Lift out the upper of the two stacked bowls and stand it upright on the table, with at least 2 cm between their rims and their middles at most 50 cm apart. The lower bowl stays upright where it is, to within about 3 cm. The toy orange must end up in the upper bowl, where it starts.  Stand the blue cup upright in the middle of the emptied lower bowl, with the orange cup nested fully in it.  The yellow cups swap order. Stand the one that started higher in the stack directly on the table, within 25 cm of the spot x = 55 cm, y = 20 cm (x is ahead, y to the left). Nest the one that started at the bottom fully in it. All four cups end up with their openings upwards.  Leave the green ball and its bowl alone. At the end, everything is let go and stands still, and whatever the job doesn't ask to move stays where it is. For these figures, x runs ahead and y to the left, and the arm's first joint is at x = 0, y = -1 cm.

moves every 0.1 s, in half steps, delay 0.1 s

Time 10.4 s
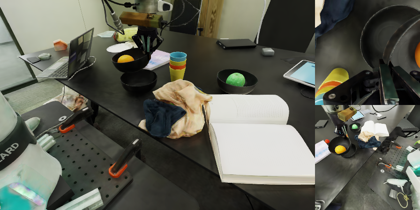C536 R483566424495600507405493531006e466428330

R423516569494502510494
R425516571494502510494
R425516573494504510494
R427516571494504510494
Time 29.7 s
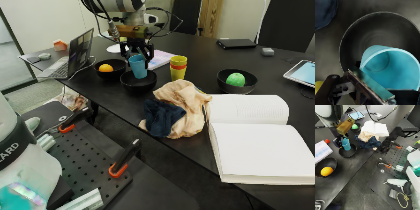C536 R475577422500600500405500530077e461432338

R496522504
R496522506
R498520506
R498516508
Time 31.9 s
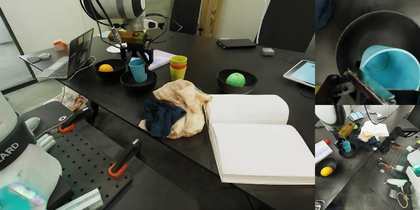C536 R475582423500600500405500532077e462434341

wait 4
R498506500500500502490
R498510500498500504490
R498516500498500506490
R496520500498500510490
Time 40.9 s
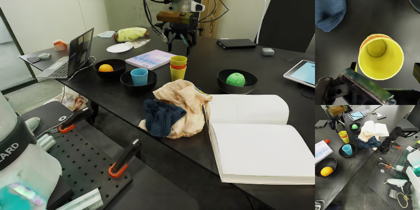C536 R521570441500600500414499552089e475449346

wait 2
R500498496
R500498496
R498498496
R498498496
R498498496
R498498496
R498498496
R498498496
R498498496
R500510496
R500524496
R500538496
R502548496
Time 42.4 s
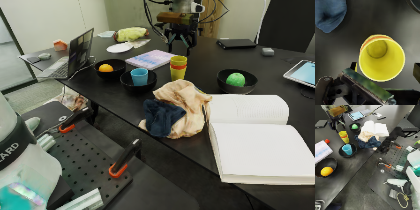C536 R521571441499600499414500552089e475450346

R504552500
R506550504
R508536510506502498500
R508522514508502496500
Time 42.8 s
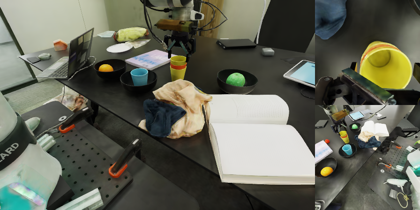C536 R520578439498600497414500552089e476453347

R508510516508500496500
R506504514506500496500
R506502512506500498460
R504502512506500498460
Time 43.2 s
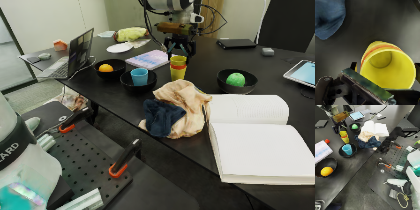C536 R521579439499600498415500552087e477454348

R504502512506500498460
R504502512506500498460
R504504512506500498460
R504504512506500498460
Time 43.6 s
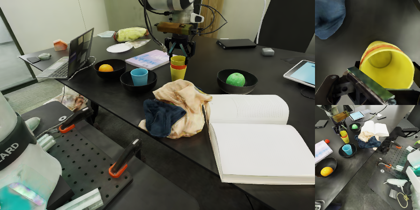C536 R521579439499600498415500552078e477454348

R504504510
R502504508
R502504508
R502504508
R500496502502500500490
R496486498500500500490
R496468496498500502490
R494446494
R494414494
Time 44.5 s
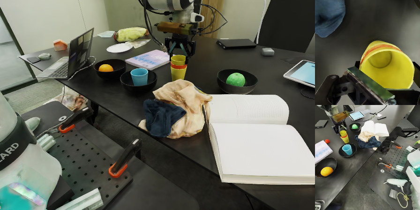C536 R521578440499600499415500552078e477453347

R492388490
R474376508500496502490
R456376527502494502490
R437418545502490504490
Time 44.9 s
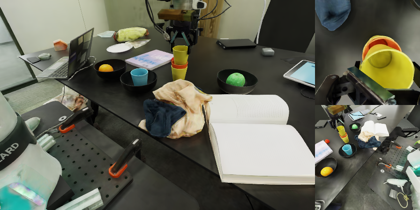C536 R522566442502600500414502552078e474448346

R427462557500488506490
R425498565498486506490
R443514551498490506490
R451528555498490506490
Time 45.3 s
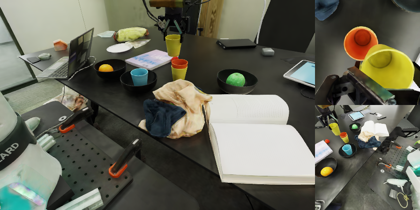C536 R513558450502600501411502546078e470447347

R455534559498490506490
R453538567498488506490
R463530557498488504490
R471548546498490504490
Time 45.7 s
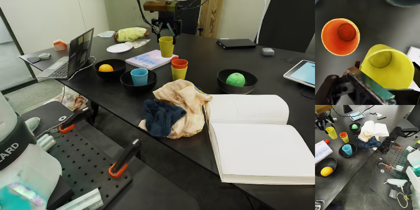C536 R505563459501600502409500542078e469453353

R481562536496492502490
R486572530496494502490
R492558522496496502490
R498552516
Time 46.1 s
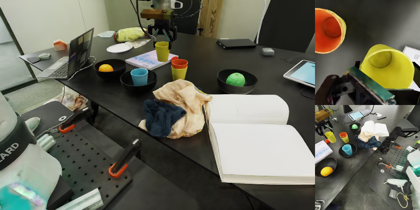C536 R502571463500600501408500539078e468460357

R504544510
R506538508
R506534506
R506528508
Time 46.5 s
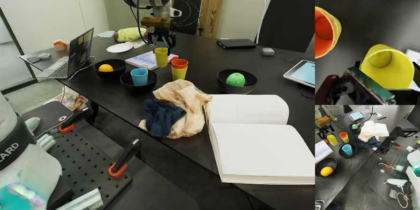C536 R501578464499600500408500539078e468466359

R506524508
R506520510
R506520510
R506520510
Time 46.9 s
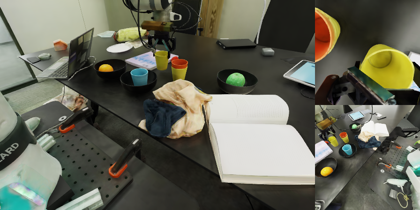C536 R501582464499600499408500539078e469469360

R504522510
R506516510
R506510510
R506504510
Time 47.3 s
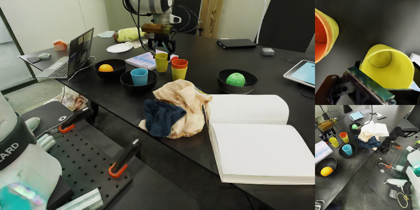C536 R501585464499600499408500539078e469470360

R506500508
R506500508
R504502506
R504502506
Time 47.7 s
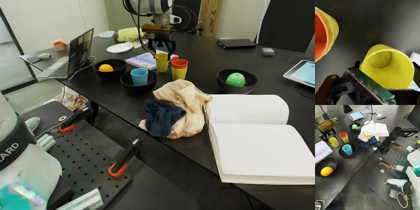C536 R501585465500600499408500539078e469471361

R504502504
R504502504
R504502504
R502502504
R502502504
R502502504
R504502504
R504502504
R504502504
R502502504
R502502504
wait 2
R502506504
R502512504
R502514504
R502516504
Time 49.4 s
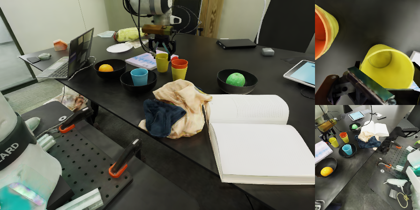C536 R502586465500600500408500539078e468472361

R502518502502498500490
R502512502
R502512500
R500512500
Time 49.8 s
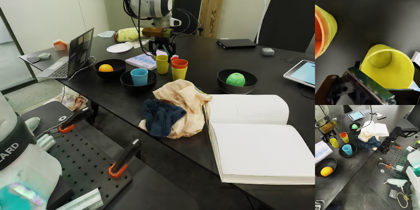C536 R502588465500600500408500540078e468474361

R500514500
R500514500
R500520500
R500524498
R500528498
R500534498
R500534498
R500500500500500500490
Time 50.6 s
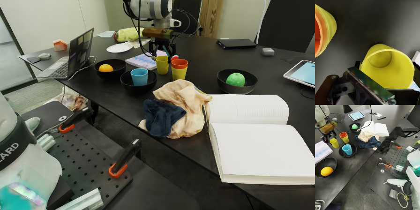C536 R502589466500600501408500539078e468474362

R500500500
hold
hold
R500500498500500500514
R500500498500500500510
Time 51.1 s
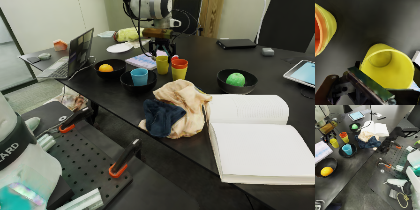C536 R502589466501600501408500539078e468474362

R500500498500500500510
R500500498500500500505
hold
hold
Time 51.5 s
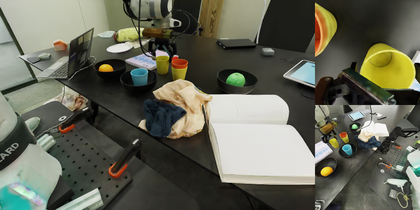C536 R502589466501600501408501539088e468474362

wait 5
R498488498
R498476498
R498452498
R498428498
R500402488
R502386474
R515390442494506504500
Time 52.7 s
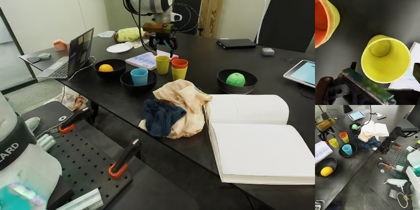C536 R504579469503600504408501539088e468469360

R531396416492510506500
R542426395492514508500
R546450385492516510500
R540470389492514510500
